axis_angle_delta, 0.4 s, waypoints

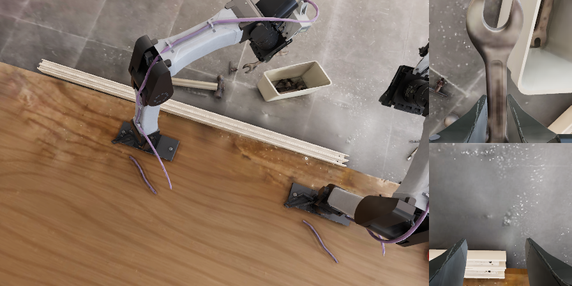R 308 -336 229, 54 3 -84, 6 -100 0, 42. L 345 18 177, 33 -41 -85, -72 -69 5, 14. Camera -110 22 920, 20 7 -98, 34 -94 0

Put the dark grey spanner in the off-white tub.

right position: 0.0 0.0 0.0; rotation: -0.97 0.23 -0.02 0.1; gripper: 4.2
left position: -0.6 -5.7 1.1; rotation: -0.04 -0.48 -0.88 5.5; gripper: 0.0
